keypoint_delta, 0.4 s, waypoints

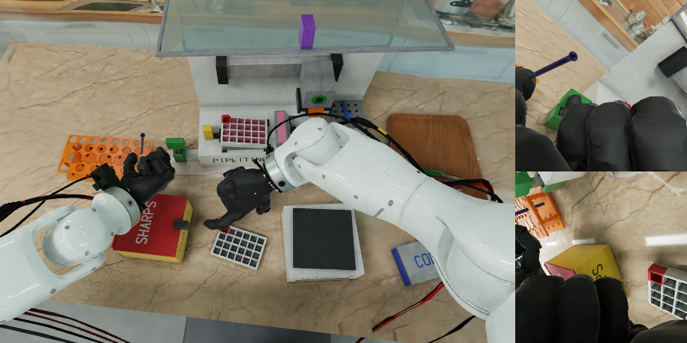R -54 711 252, -25 95 20, 91 16 38, 89, tips -67 -86 183, -53 -211 202, -24 -119 108, -11 -113 98, 0 -120 88. L -228 648 334, -42 20 89, 89 26 36, 37, tips -48 129 201, -38 170 196, -32 128 106, -16 126 95, -5 130 83. Camera 777, 1 91 41, 100 -1 0

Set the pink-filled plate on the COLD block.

R503494527493494529515510463t501500500i500500500r500500500 L500501500497498498505500501t500500500i500500500
